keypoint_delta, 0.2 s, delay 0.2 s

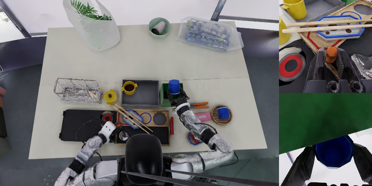R 171 953 399, -34 13 93, -93 -18 -31, 56. L -99 1041 240, 59 50 64, 73 0 -68, 16. Camera 1103, 0 93 37, 100 0 0

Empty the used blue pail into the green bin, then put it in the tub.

R501494503462489488539505513 L500500500496500504504500496
